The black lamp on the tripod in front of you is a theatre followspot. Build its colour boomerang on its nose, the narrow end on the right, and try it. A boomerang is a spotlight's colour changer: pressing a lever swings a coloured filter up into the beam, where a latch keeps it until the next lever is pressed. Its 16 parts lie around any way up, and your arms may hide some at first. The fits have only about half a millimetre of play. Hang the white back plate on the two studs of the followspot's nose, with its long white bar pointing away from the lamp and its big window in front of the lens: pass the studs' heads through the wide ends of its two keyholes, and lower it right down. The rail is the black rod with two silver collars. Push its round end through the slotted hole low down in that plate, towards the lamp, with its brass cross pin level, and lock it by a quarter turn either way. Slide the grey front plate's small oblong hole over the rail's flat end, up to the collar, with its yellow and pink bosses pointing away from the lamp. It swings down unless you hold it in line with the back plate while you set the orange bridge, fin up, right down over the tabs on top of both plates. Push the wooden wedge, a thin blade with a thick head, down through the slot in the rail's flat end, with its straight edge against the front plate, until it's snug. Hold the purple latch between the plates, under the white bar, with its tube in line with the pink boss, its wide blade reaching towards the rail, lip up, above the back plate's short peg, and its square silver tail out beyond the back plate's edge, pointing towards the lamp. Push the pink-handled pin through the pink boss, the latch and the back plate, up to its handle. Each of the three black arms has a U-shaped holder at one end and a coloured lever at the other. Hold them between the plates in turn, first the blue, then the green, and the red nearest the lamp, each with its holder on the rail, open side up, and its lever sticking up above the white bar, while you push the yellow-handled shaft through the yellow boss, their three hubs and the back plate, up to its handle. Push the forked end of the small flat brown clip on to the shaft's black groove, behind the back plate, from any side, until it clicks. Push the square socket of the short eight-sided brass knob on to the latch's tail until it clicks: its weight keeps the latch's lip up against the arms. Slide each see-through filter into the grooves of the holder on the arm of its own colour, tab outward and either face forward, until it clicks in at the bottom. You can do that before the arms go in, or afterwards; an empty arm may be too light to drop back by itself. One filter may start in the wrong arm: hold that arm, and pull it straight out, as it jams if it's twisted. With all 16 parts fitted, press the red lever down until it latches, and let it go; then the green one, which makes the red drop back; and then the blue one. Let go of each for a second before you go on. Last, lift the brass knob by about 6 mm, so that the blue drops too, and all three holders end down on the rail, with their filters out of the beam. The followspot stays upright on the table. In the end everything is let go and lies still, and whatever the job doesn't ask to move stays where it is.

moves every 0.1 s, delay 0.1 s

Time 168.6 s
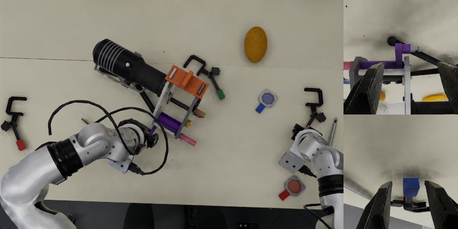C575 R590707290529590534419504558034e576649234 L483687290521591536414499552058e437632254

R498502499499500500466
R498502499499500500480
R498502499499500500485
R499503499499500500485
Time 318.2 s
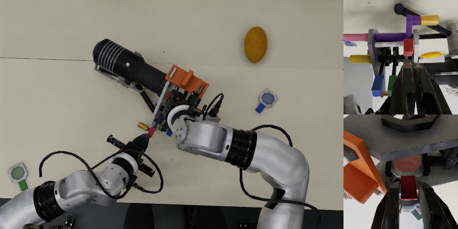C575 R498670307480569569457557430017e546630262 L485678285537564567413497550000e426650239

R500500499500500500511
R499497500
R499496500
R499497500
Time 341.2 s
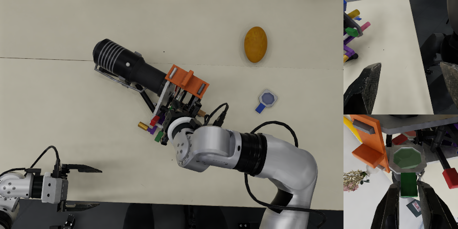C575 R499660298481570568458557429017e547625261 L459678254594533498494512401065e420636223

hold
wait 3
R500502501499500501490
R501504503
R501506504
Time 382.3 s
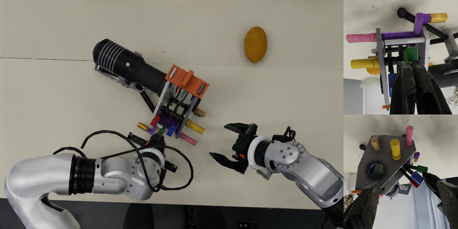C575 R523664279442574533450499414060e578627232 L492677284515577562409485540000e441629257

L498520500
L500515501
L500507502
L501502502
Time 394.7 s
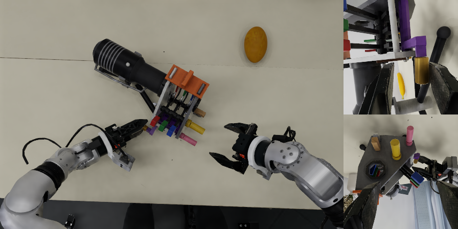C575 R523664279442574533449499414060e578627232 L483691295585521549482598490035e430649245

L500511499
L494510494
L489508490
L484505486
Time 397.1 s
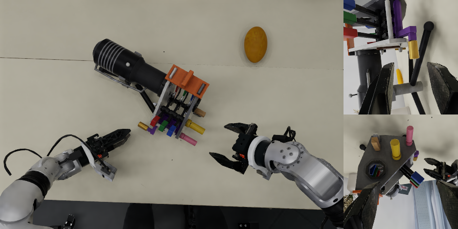C575 R523664279442574533449499414060e578627232 L473691289585520549483598490035e427646240

hold
hold
hold
hold
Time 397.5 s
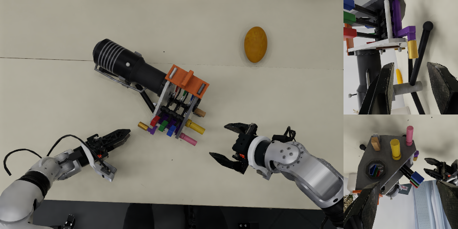C575 R523664279442574533449499414060e578627232 L473691289585520549482598490035e427646240

hold
hold
hold
hold
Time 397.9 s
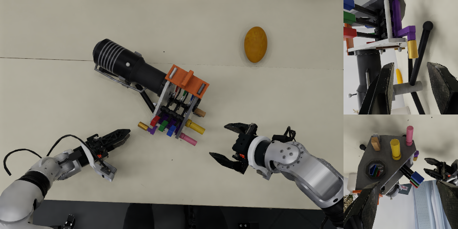C575 R523664279442574533449499414060e578627232 L472691289585520549482598490035e427646240

hold
hold
hold
hold
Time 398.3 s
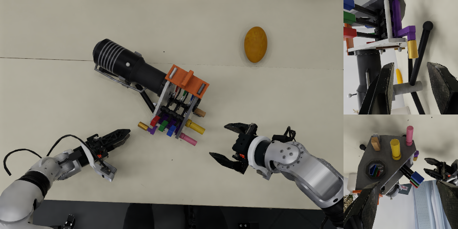C575 R523664279442574533449499414060e578627232 L472691289585520549482598490035e427646240

done
